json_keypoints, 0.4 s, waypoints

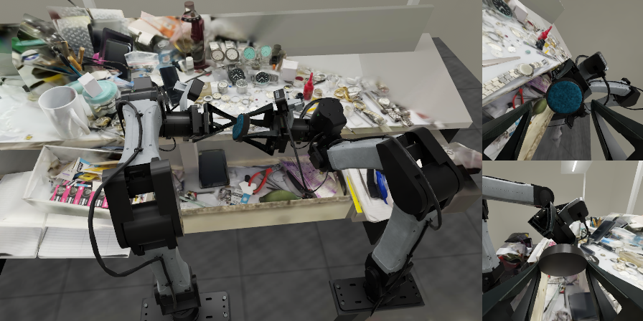R 324 54 270, 5 99 11, 100 -5 -2, 67. L 328 110 282, 19 -94 -27, -55 -33 77, 87. Camera -221 122 812, 63 -6 -77, -9 -100 0
{"right": {"points": [317.9, -65.0, 256.8, 279.9, 56.1, 270.6, 367.3, 52.1, 269.2]}, "left": {"points": [305.4, 223.3, 314.2, 298.4, 92.3, 323.1, 357.6, 127.6, 240.6]}}

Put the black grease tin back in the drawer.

{"right": {"points": [317.9, -65.0, 256.6, 300.2, 55.2, 270.2, 347.0, 53.1, 269.4]}, "left": {"points": [299.6, 205.0, 305.4, 292.3, 74.0, 316.6, 352.6, 108.3, 233.6]}}
